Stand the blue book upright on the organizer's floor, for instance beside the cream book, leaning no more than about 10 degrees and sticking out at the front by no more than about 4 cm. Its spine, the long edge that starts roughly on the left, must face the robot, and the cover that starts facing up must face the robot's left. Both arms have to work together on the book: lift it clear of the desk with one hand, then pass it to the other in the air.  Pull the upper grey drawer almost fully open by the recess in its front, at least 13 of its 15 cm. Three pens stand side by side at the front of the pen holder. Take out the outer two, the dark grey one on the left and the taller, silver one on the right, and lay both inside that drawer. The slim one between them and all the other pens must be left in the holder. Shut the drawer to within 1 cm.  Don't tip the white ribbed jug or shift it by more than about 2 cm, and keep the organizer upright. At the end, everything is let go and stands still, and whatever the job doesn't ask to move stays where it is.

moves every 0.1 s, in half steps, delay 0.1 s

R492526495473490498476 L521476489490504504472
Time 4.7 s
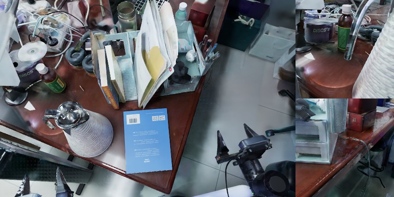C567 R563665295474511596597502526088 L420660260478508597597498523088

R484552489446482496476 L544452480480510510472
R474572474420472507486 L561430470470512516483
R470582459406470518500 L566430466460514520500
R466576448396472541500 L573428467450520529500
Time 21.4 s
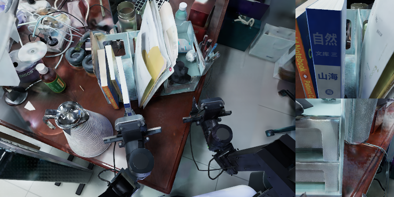C567 R543678329484513598599500516046 L480654310479514597598501521015

L498496588502508499490
L499496575502508499490
L502498564502508499490
L507506545502508499490
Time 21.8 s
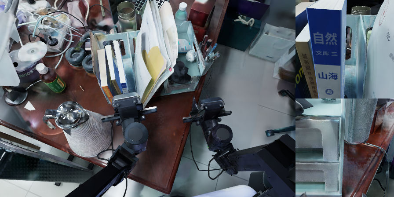C567 R543678329484513598599500516046 L477655325479514597598500521015

L508510532502508499490
L509514518502506499490
L512516512500508500490
L511514507498508501514
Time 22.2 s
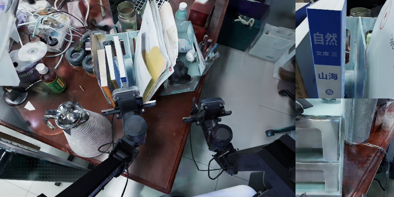C567 R543678329484513598599500516046 L477656327479513597598499521015

L510514505498508501512
L510514505497508502510
L509520504493508504500
L511524503491508505500
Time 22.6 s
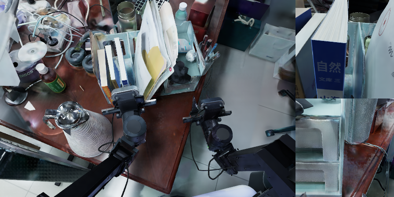C567 R543678329484513598599500516046 L477654328479510597598497521026

L511526503491508505500
L508522502493506504500
L504514502495504503500
L503508501
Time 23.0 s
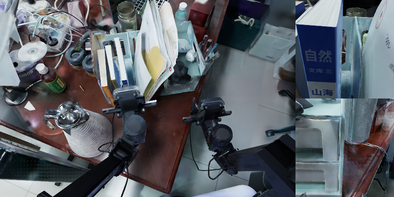C567 R543678329484513598599500516046 L478656328482513597598499518026

L502504499
hold
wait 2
R498500515 L502502485
R493502530 L505502466
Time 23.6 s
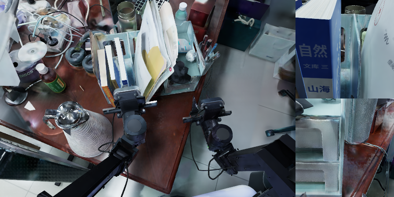C567 R543677331485513598599500516046 L478659326482515597598501518026

R487504543 L511494434
R482506551 L516484411505498497500
R484504550 L509480389502506496515
R485504544 L499478376499514498515
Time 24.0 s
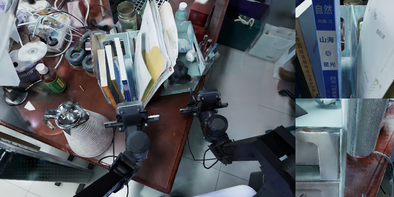C567 R541678339485513598599501515046 L481658311485515598599503515032

R489504535 L481470380493528500509
R493504530 L470472387487542501500
R502502522499496498484 L466474392482552504500
R509502518499498498484 L466478392478558506500
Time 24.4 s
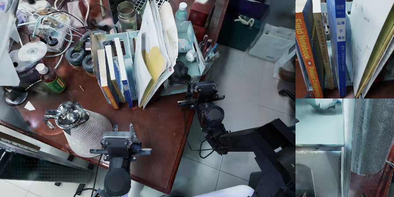C567 R540678345484513598599501516040 L475650289509521597600501491041

R513502510499498498491 L473488402479554508500
R519504505 L478496410480550510500
R523504491 L491508447484530508500
R525504480501506497500 L501512478491514505500
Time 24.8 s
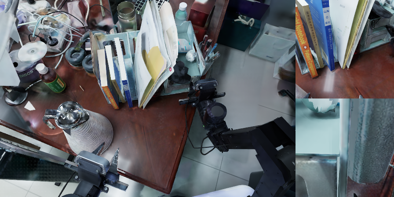C567 R540678345479513597598502521031 L470647273535532588593502462041

R527502467501508497500 L503506498
R526502463498510497500
R522502459498510497469
R515502456498510497469
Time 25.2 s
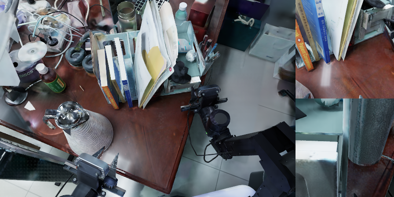C567 R540678338477514596597502523021 L470648273536533587592502461041

R518502449496514498481
R511502442493512497481
R511502430488508496481
R511502423483506496490
